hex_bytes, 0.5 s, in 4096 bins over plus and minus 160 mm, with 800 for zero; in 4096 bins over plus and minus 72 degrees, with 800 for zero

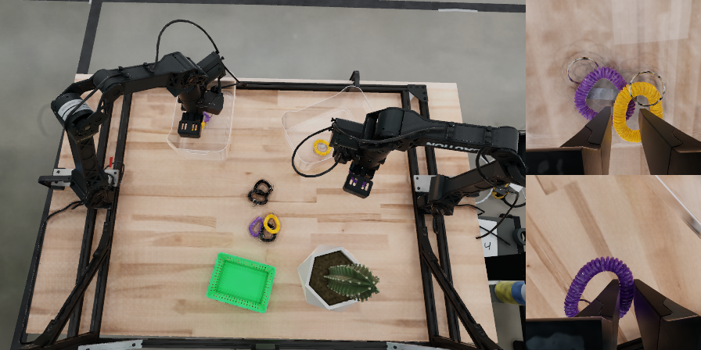R 263 843 272, 3 100 -1, 40 0 92, 9. L -182 940 462, -1 100 -1, -8 -1 -100, 18. Camera 981, 1 96 29, 100 -1 0

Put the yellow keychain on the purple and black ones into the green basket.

C51B078568097FBBF5FFF82B82B378802800829C66
